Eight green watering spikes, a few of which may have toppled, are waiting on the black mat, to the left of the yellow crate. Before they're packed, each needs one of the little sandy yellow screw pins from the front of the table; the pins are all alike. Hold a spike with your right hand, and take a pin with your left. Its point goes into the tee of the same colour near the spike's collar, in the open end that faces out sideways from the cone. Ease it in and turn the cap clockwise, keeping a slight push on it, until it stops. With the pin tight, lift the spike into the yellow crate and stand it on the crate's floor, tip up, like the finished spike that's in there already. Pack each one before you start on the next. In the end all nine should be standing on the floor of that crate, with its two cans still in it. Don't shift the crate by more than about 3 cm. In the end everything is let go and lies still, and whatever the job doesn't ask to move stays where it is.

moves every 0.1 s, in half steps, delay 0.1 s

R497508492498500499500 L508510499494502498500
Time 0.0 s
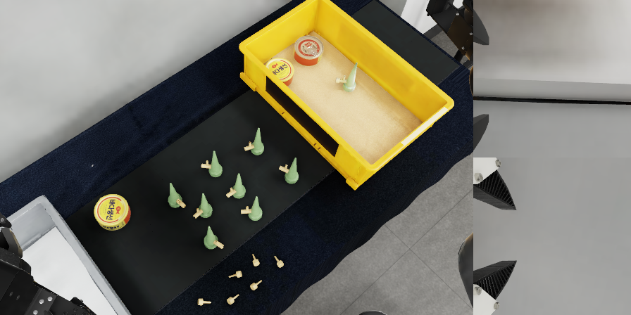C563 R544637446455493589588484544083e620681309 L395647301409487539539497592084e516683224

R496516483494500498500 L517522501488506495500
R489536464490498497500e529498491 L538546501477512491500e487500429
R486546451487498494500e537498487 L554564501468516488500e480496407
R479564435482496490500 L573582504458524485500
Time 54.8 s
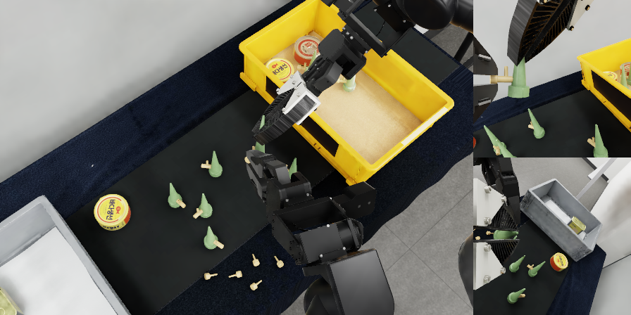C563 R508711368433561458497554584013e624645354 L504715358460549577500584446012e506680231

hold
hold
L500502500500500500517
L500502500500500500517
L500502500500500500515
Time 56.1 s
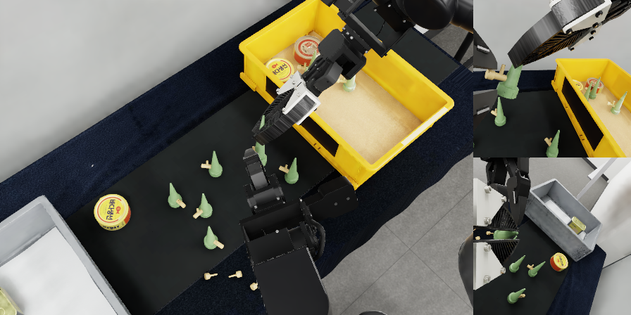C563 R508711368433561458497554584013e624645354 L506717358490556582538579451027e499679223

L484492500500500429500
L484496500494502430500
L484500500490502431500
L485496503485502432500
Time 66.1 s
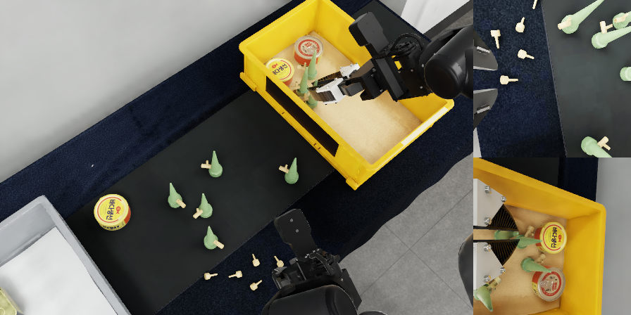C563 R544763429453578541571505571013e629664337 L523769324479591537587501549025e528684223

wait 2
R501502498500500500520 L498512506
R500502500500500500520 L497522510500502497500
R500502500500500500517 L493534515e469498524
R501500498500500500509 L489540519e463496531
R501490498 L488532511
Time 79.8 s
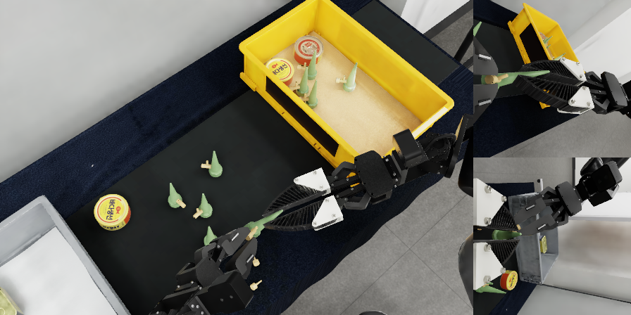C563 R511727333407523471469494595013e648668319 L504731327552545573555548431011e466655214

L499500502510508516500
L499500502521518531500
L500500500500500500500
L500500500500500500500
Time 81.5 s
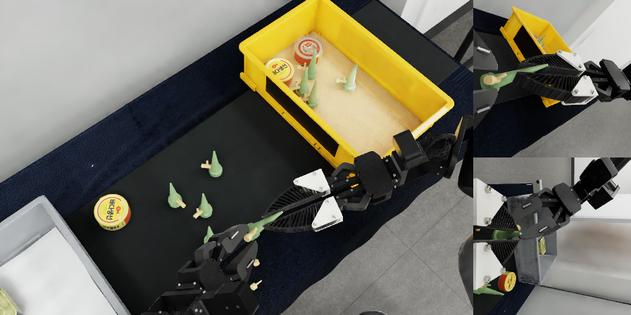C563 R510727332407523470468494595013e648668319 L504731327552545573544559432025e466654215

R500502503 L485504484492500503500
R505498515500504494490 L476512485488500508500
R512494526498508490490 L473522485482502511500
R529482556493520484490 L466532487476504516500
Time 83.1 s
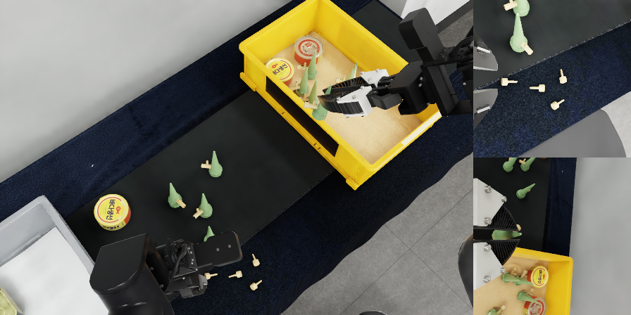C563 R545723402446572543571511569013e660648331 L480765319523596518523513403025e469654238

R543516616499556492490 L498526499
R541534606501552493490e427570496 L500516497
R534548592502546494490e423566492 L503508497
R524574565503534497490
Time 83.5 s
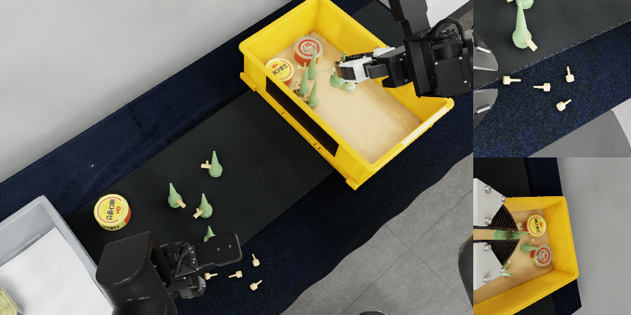C563 R554728422468574559591505542013e650658331 L480768319522596517523512403025e471655241

R513592543501522498490
R505612515498510499490
R500616503
R498598496
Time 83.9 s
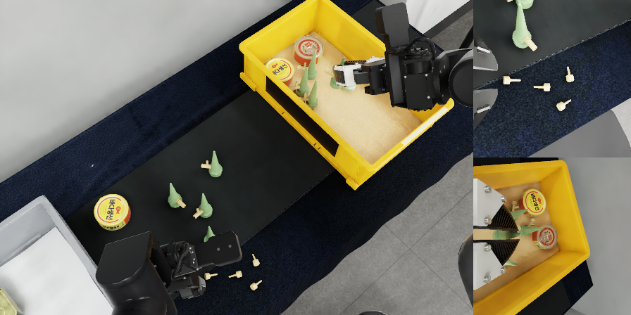C563 R556747430477574564595504529013e640667329 L480768319522596517523512403025e471655241

R500578497
R499542502
R499522502
R497506503
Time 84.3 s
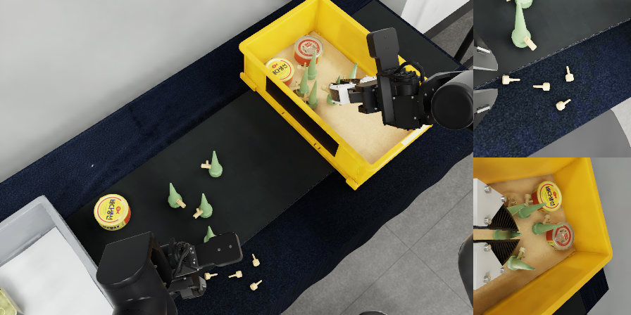C563 R557760429478575563596504529013e636670327 L480768319522596517523512403025e471655241

R496500502
R496498502
R496498502
R497498503
R497498503
hold
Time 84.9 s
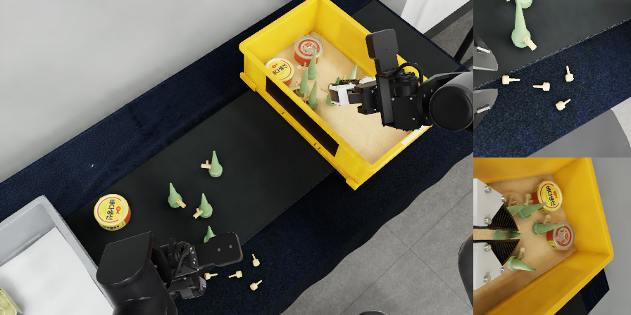C563 R557761430478574563596504529013e635670327 L480768319522596517523512403025e471655241

hold
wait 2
R500504500
R503508500
R503510500
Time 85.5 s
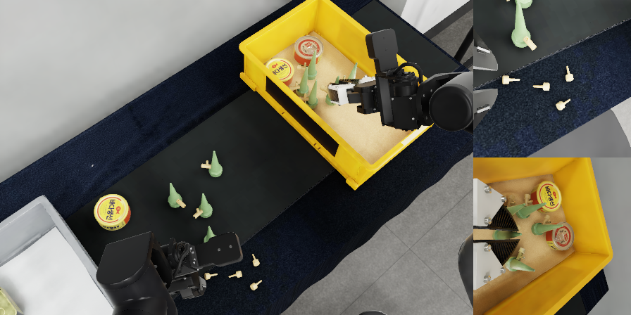C563 R556761430478574563596504529013e635670327 L480768319522596517523512403025e471655241

R503512500
R501512498
R500510500
R500508500
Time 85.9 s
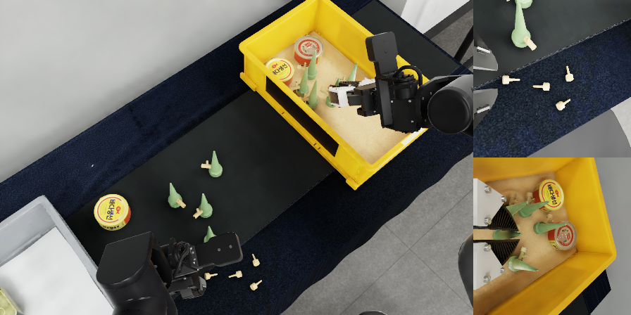C563 R557763430478574563596504529013e634670327 L480768319522596517523512403025e471655241

R501510498
R501512496
R502514494
R500500500500500500490
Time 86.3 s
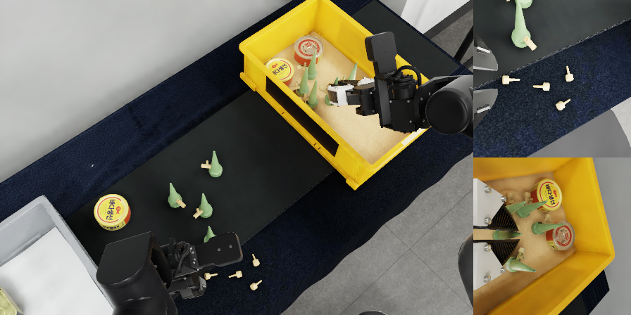C563 R556763431477573564596504529013e634670327 L480768319522596517523512403025e471655241

R500500500
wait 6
R501502498500500500520 L504512501
R500502500500500500519 L507524504
R500502500500500500517 L513538503499498502500
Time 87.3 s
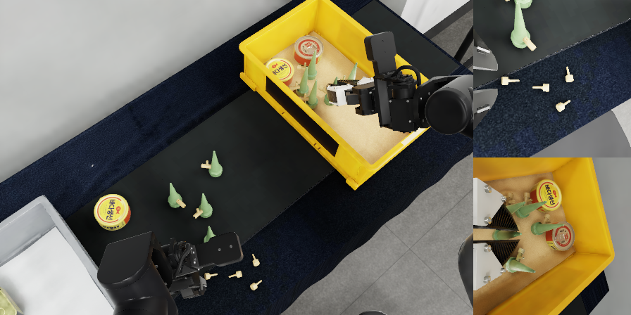C563 R556763431477574564596504529018e633670327 L481770320522596518523513403025e473656242

R500500500500500500509 L512546502
R500492497 L508536499
R501484496 L500522497
R505468494 L495510496499500502483
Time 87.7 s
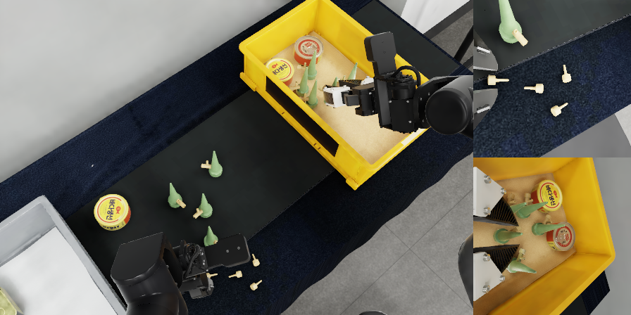C563 R556762430477574564596505529031e635670327 L483777321521596518523512404025e478659247

R508454494 L500504497498500499483
R505436491 L500502497498500499487
R503424490
R493418484500494500500 L498488499
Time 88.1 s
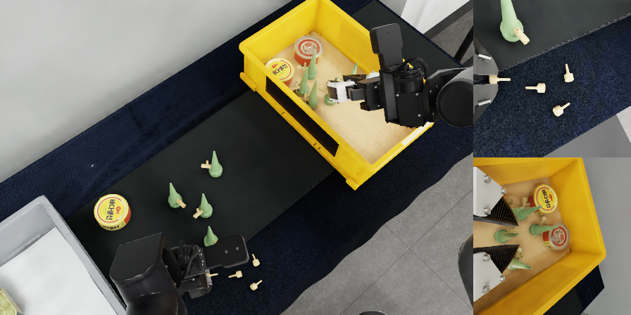C563 R557753428478574563596504529031e639668327 L483777321522596517523512403012e478659247

R485420477500490500500 L498478499500496500500
R471440463500484497500 L497458497502480494490
R462458446498478496500 L500442494503468487490
R447482426497470495500 L500434487504448477490
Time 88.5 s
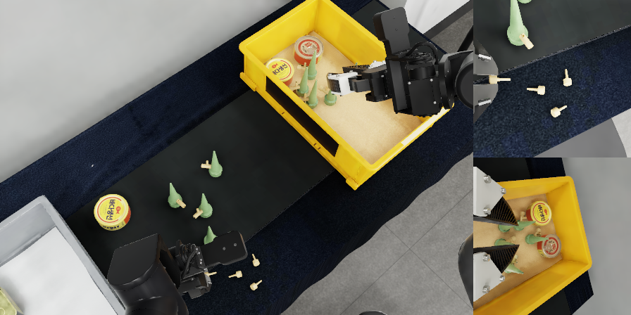C563 R552740422473575561593504537031e643665328 L482772320522596519533511406011e474658241

R441496415495466493500e502498501 L505432485506434471490
R431510405494462495500e494502500 L501434480506426465490
R426506405497462497500 L504436480507426461490
R429510405498460496500 L500436482504428459490
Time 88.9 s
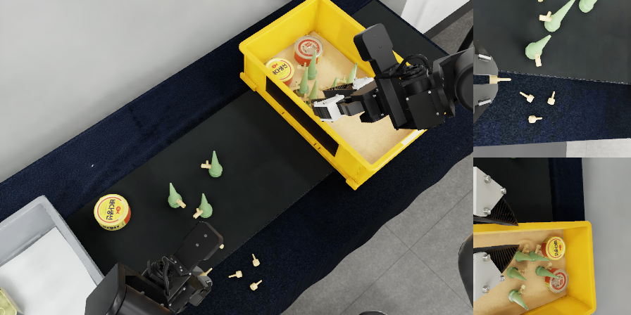C563 R539741402461578548580502561031e644664329 L482757316530588538579500438011e468657221

R430510403498460496500 L498436477502430454490
R432510408500462500500 L496434480500430450490e518508421
R429510405500460500500 L491438477500432448490e522510424
R433512403500460500500 L491438479500434445490
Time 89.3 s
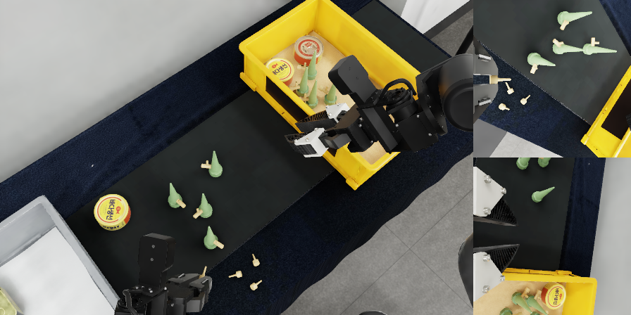C563 R526743384451579537563502578031e642664331 L482746313535578552594473478011e469657206

R427508406503460503500e475508505 L487440476497438442490
R429510405503462503500e473512501 L491438477497442439504
R427512398502462504500 L490440475496444436490
R427512401503462505500 L488442474495448435500
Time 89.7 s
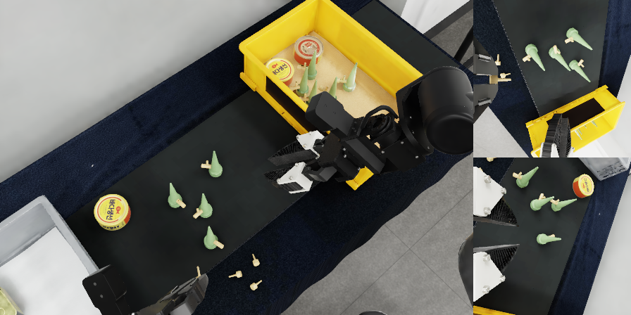C563 R513746365442579523539502592031e637665332 L481733309540562568574434517011e473656194

R429512405503462505500 L486446473493450431490
R432518413503466505500 L486444473493454428490
R437520426505470507500 L488446471493458428490
R449528443503478505500 L487450476493466434490e519500472
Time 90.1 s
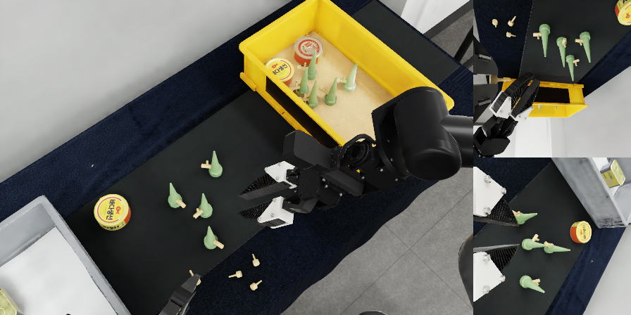C563 R498749345434575508512501599031e630667334 L480718304542541581515409539011e476655185

R457530458502484504500 L491458477494470439490e518500476
R470526480502492501500 L492470485498478456490
R481522492 L495486488496488473490
R490510499 L495492493498494487490
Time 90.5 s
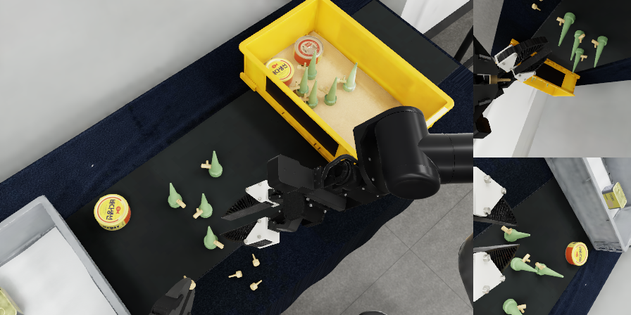C563 R492754340433574503505500600031e625668333 L478712301541530586481411541011e478654181

R496502502 L498498496
R496498502
hold
hold
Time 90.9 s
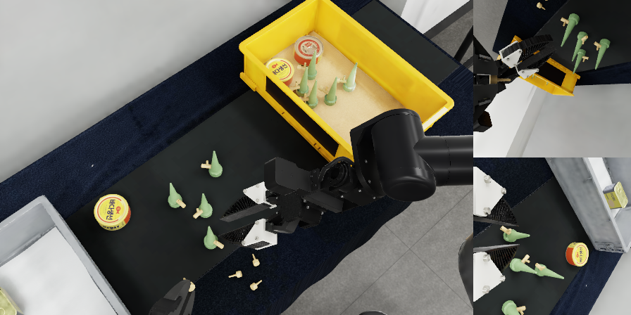C563 R491755340433574504505500600031e623669333 L478711300540530587477412541011e479654180

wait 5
R493506502
R486512501
R473526501500498500500
R463538500
R467538501
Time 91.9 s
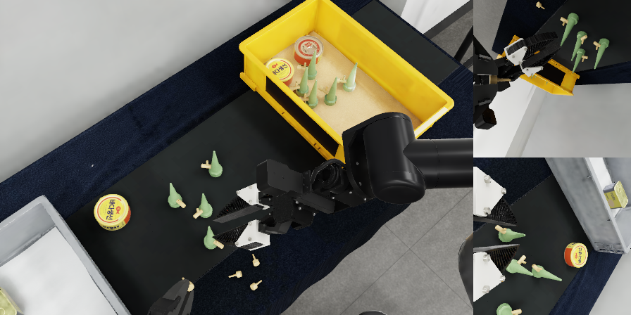C563 R487759340433574503504500600031e620670332 L478711300540530587477412541011e478654180

R473532501
R483520501
R492512501
R497504500500500500468
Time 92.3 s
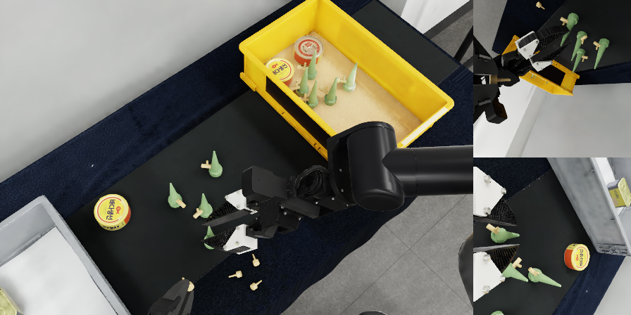C563 R482764340433574503504500600031e614671331 L478711300540530587477412541011e478654180

R500502500500500500468
R500500500500500500475
R500500500500500500488
R500488500499500502488
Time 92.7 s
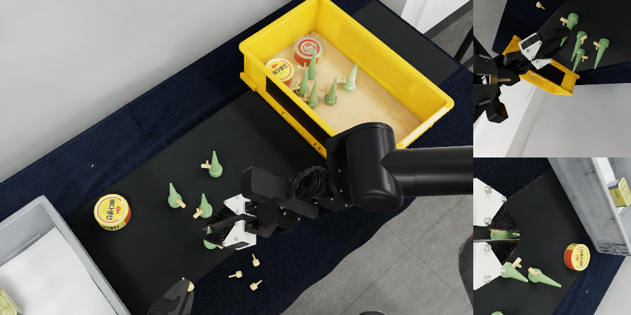C563 R482764340433574503504500600013e614672331 L478711300540530587477412541011e478654180

R500474500499502502488
R501440498490510502490 L508498506500504500490
R504412495479518503490 L514496512500506500490
R502382491465532507490 L526490525500512500490
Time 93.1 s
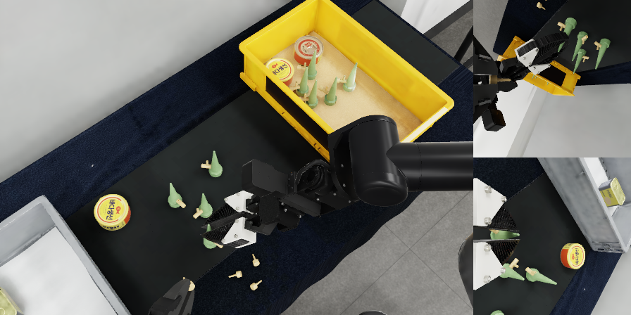C563 R482754338432574501510508599013e615672329 L479711301542530586478412541011e478654182

R503368490457542508490e513530454 L535486533499516502490
R501362483448546508490e493542428 L536482541502518501490
R498358480444548510490 L536484544502518501490
R500370487448546508490 L529490543502516501490
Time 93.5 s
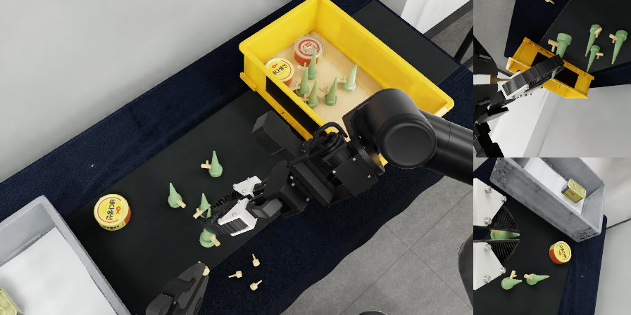C563 R483728335430571499539540583013e615677321 L486709308551531580484412544011e477657188

R500382487452540507490 L522492539502512501490
R501418490465528507490e497506485 L511498528502508501490
R500446494478518505490e524496515 L504502520
R510488498491508498490 L499504510
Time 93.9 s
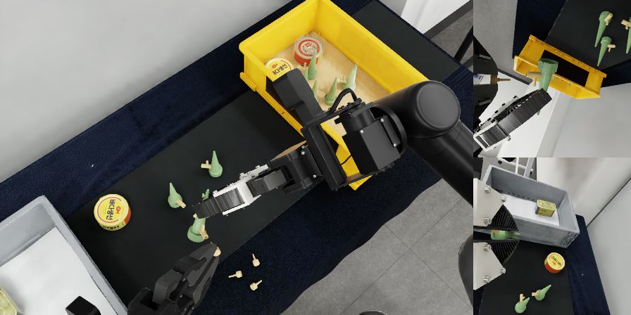C563 R482711333426568496552560561013e610681312 L489707314556530577487411544011e476660195

R502494494 L502502504
L503502500
L504502501
L504502501
hold
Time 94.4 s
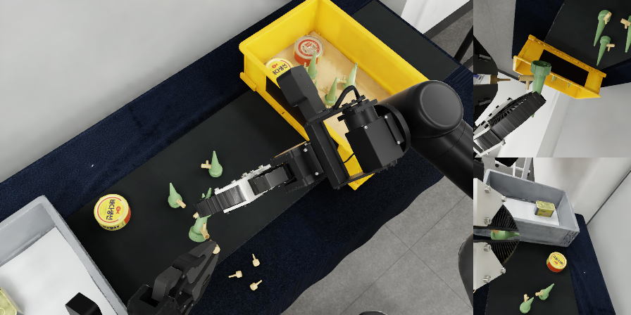C563 R483709333426568496553561559013e612680314 L489708315556530577487411544011e475660196

hold
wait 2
L499502502
L496504502
L493506505498502499490
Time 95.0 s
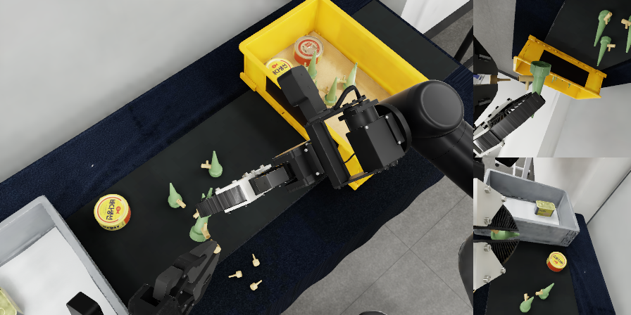C563 R483709333427568496553561559013e612680314 L489708315556530577487411544011e475661197

L492506509
L491506511
L492506509
L495506509
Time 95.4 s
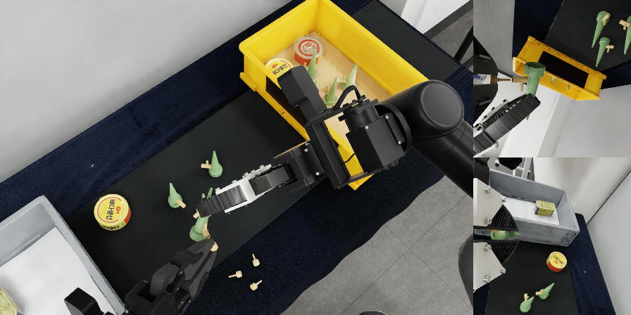C563 R483709333427568496553561559013e612680314 L487709316557531576487412545011e475661200

L496502507
L498502506
L496502505
L496504507
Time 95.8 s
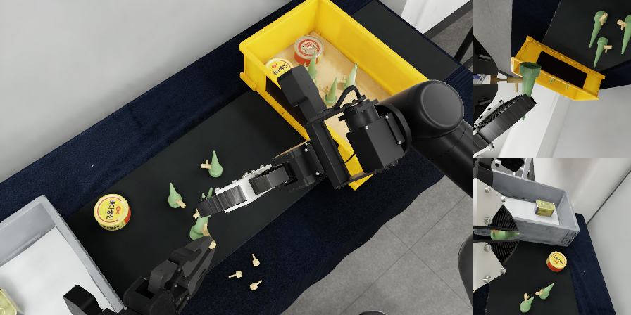C563 R483709333427568496553561559013e612680314 L487710318557531576487412545011e475662202

L496504507
L495504509
L494506510
L495504509
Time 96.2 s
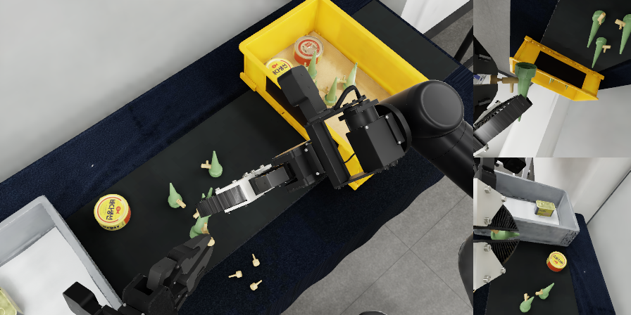C563 R483709333427568496553561559013e612680314 L486711319557531576487412545011e475662204

L496502507
L496504507
L496502505
hold
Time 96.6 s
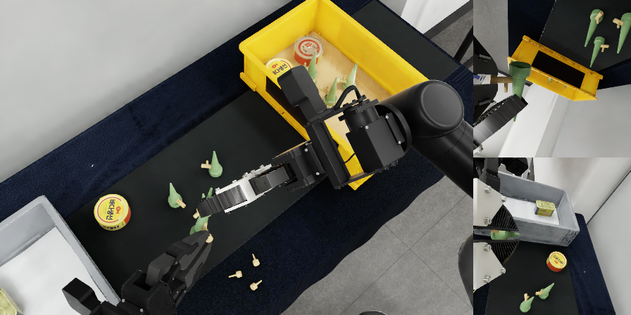C563 R483709333427568496553561559013e612680314 L485712321557531576487412545011e475663206

hold
hold
L500500500498502499517
L500500500498502499517
L499500502500500500515
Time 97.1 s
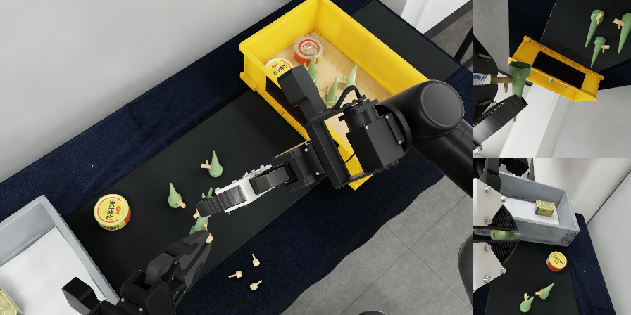C563 R483709333427568496553561559013e612680314 L485712321558531576487412545017e474663207

L501500498501500498507
L501500498495492496500
L500500500491484495500
L504500495483470489500
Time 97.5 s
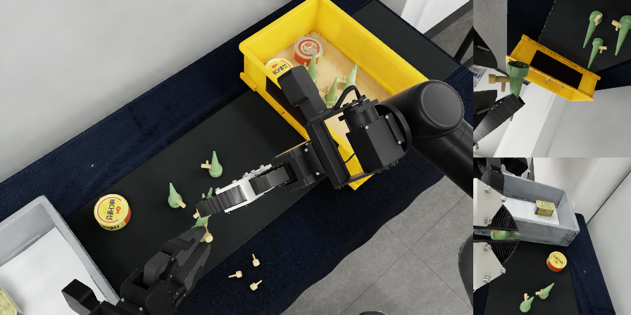C563 R483709333427568496553561559013e612680314 L485712321555531578484413546027e476663204

L504500495477458483500
L512498492477452478500
L515494495480448477500
L515494495484446476500
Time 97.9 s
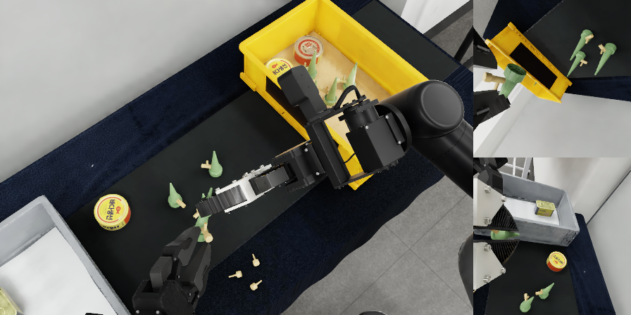C563 R483709333427568496553561559013e612680314 L483713321532539586458424550028e483663188

L515494495487446476500e590532459
L513494498491444474500e606546477
L508492499494442474500
L508492499498442475500
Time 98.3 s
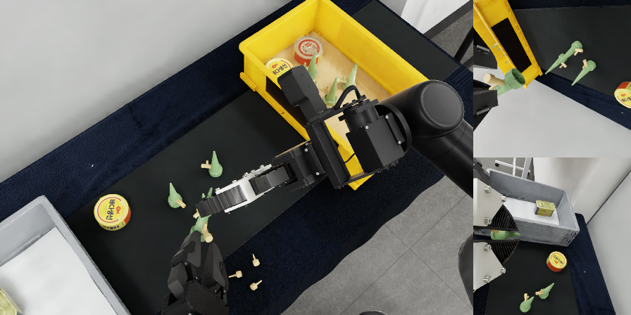C563 R483709333427568496553561559013e612680314 L484713320502545589429438533028e501669181

L512494502501442474500
L514498502504444477500
L513496503505448478500
L513500503506464484500
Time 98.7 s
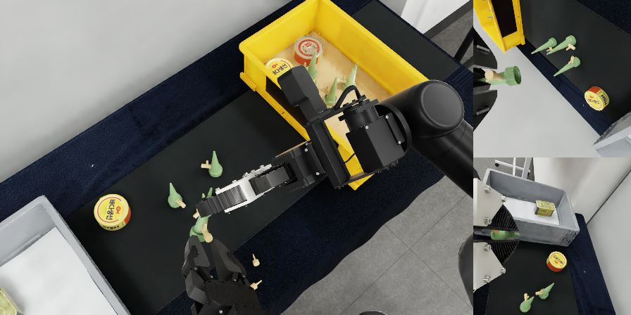C563 R483709333427568496553561559013e612680314 L484712320472546584413451498028e522677186

L509498505505476488500
L503502500501488496500
L504500501
hold
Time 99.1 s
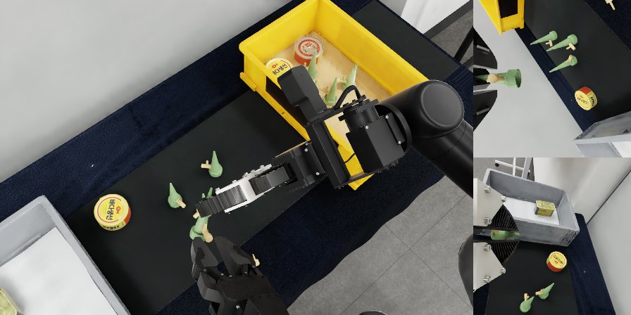C563 R483709333427568496553561559013e612680314 L485712320463547580411457484028e533679191

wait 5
L500500503500500500493
L499502507500500500493
L497504510500500500482
L498502506500500500485e485502503
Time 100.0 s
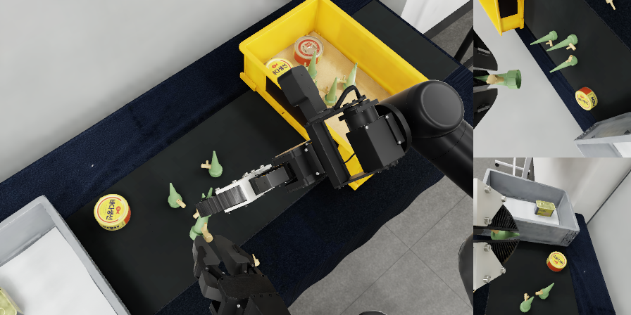C563 R483709333427568496553561559013e612680314 L485712321463546580411457484021e533679191

L500500503501500498490e486500498
hold
hold
hold
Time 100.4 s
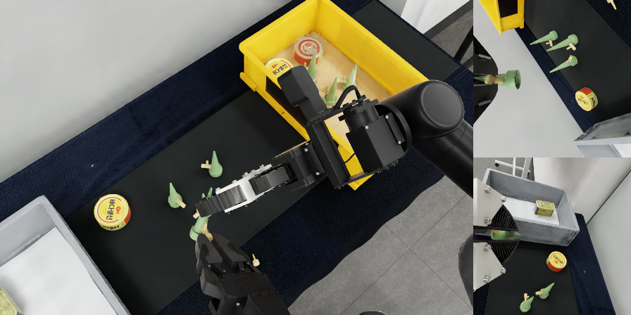C563 R483709333427568496553561559013e612680314 L485713321463546580411457484012e526679191

L498502506483520535500
L495504509466542571500
L498502509460552587500
R500500494 L499500502460550587500
R500500494 L500500500460550587500e404476510
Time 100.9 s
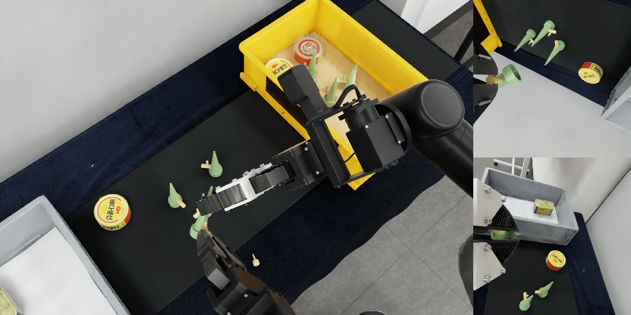C563 R483709334427568497554561559013e613680314 L485712322463547580442421519012e510677191

L502502501460550587500e421474509
L502504501460550587500
L500502503460550587500
L500502503459552586500
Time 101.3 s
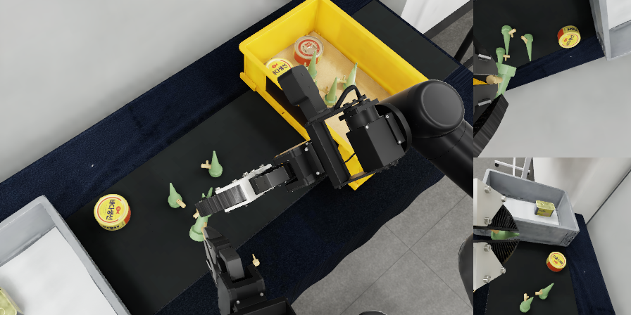C563 R483709333427568496553561559013e613680314 L485712322462547580519419556012e490670193

L500502503460552584500
L499500502461550585500e445462506
L499500502461550585500e453464509
L499500502460550584504
